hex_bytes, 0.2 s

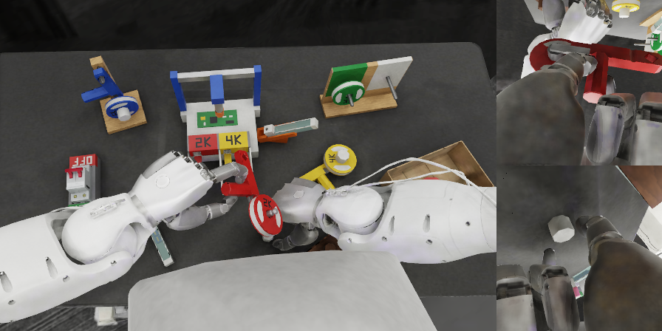R 45 812 183, -28 94 -19, 56 0 -83, 41, tips -42 -69 201, -40 -119 199, -16 -72 106, 1 -77 95, 21 -84 84. L -19 643 214, 69 69 23, 28 -54 80, 17, tips -42 82 195, -41 109 195, -17 71 106, 1 78 96, 18 81 87. Camera 840, 0 93 37, 100 0 0

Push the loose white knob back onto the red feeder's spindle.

7F780589F800800800960800800800800800800800800800800800800800800800800800800800800800FFF800800800800800800800800800800800800800800800
